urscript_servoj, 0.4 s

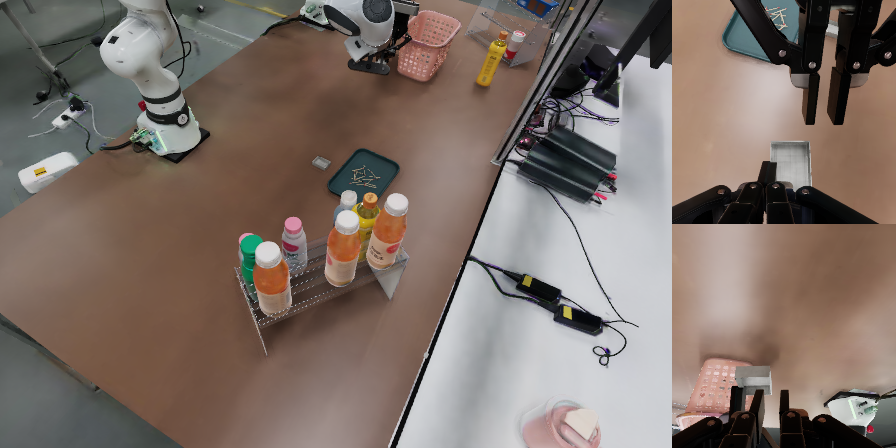R joints 14 19 18 -110 49 128 74, 476 -57 250, -21 67 -71, -96 -30 1, 16. L joints -31 22 -15 -107 -17 147 44, 499 8 221, 7 -41 -91, -96 -28 5, 1. Camera 888 -1139 884, -24 54 -81, 87 49 6
servoj([0.2484, 0.3351, 0.3229, -1.9119, 0.8515, 2.2292, 1.2893]) # right
rq_move(210) # right
servoj([-0.5459, 0.3835, -0.2573, -1.8677, -0.2970, 2.5612, 0.7653]) # left
rq_move(252) # left

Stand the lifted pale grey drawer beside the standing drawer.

servoj([0.2833, 0.3793, 0.3314, -1.9012, 0.8628, 2.2966, 1.2979]) # right
rq_move(209) # right
servoj([-0.5447, 0.3835, -0.2589, -1.8677, -0.2970, 2.5612, 0.7653]) # left
rq_move(253) # left
